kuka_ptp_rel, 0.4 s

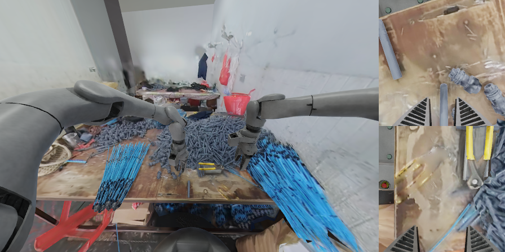R joints 62 -60 -123 -120 24 -50 64, 460 -251 160, 0 -1 -100, 100 5 0, 60. L joints -48 24 125 -80 22 -47 -45, 489 93 53, 0 0 -100, 29 96 0, 32. Base. Camera 42 28 662, 85 2 -52, 2 -100 1

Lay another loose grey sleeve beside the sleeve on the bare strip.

R: GRIP(62.0)
L: PTP_REL {A1 3.41, A2 -1.41, A3 0.14, A4 2.58, A5 2.99, A6 0.79, A7 2.31}
L: GRIP(32.7)
